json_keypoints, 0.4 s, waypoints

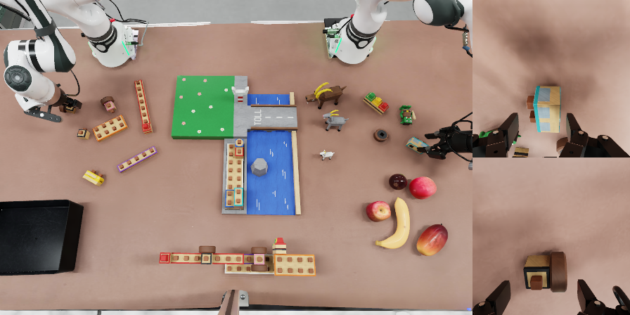R 266 -669 49, -30 -22 -93, -17 -95 28, 80. L 450 733 43, -32 -39 -86, 80 -60 -3, 61. Camera 855 34 1047, -33 -1 -94, 0 100 -2
{"right": {"points": [301.5, -642.8, 160.3, 274.3, -621.2, 35.0, 256.8, -716.0, 62.6]}, "left": {"points": [489.0, 779.1, 146.4, 482.6, 708.4, 41.5, 417.8, 756.7, 44.1]}}

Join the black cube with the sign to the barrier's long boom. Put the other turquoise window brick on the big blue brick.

{"right": {"points": [300.8, -648.8, 141.6, 272.7, -628.5, 16.2, 256.1, -723.3, 44.8]}, "left": {"points": [484.0, 770.2, 134.3, 481.2, 697.6, 30.7, 416.2, 745.1, 30.4]}}
